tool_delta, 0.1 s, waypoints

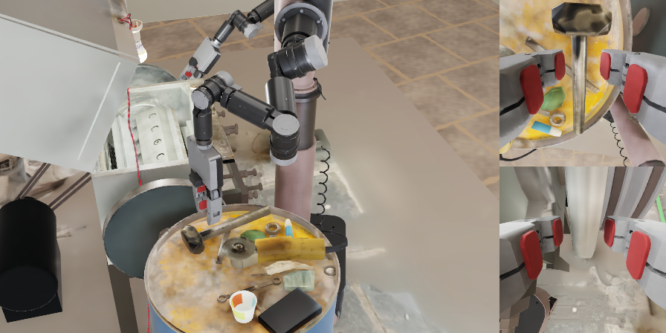R -310 1421 2385, -61 78 -15, -24 1 97, 64. L -128 1279 1416, 0 100 1, -48 -1 88, 55. Base. Head 14 58. Camera 1378, 0 61 79, 100 0 0

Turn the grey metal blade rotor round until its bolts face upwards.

R494500506499498500501 L500500500500499501499 B500500500 E499501
